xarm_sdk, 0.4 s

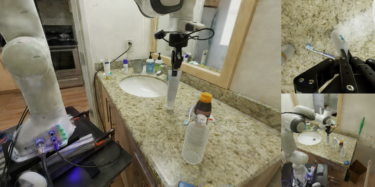R 441 -282 191, 0 0 -100, 78 63 0, 6. Camera -97 -567 382, 67 60 -45, 67 -74 1
arm.set_servo_cartesian([441.4, -282.2, 191.3, 179.9, 0.2, 128.9])
arm.set_gripper_position(53)

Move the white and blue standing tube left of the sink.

arm.set_servo_cartesian([440.3, -282.9, 221.3, 180.2, -0.2, 129.0])
arm.set_gripper_position(0)
